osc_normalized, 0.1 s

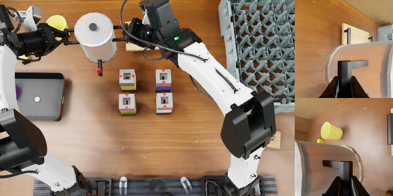R 463 87 225, 47 65 -59, 6 -69 -72, 14. L 450 281 228, 54 -58 -61, 4 -70 71, 14. Camera 33 24 898, 30 0 -95, -1 -100 -1

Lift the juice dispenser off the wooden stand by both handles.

[0.003, -0.003, -0.076, 0.000, 0.004, 0.000, 1.00, 0.000, -0.003, -0.077, 0.001, 0.003, -0.002, 1.00]
